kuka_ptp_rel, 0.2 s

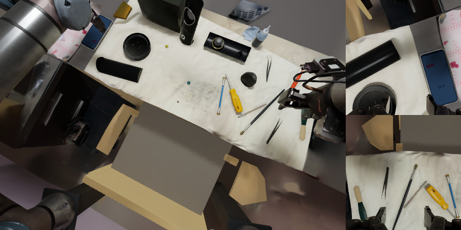R joints 73 -89 108 -108 -90 1, 494 -400 495, 0 0 -100, 31 95 0, 64. L joints 71 -52 65 -102 -89 21, 745 274 442, 0 1 -100, 63 78 0, 60. Camera 380 -100 1000, 11 9 -99, 13 -99 -7

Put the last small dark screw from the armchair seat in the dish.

END
